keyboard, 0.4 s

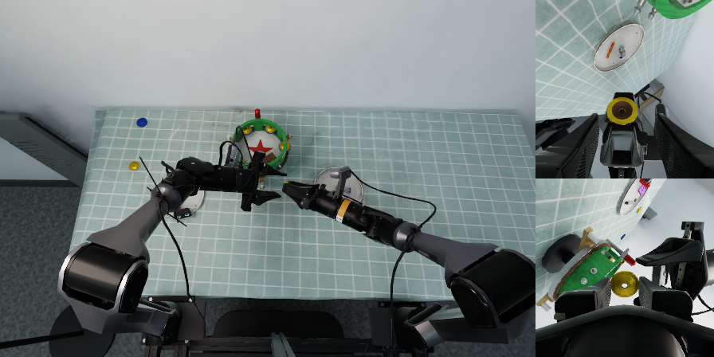R 59 694 269, -83 25 50, -49 -75 -44, 31. L 24 679 272, 85 52 12, 26 -60 76, 49. Camera 851, 0 92 39, 100 0 0

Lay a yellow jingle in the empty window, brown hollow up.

R> x31 L> d9 f7
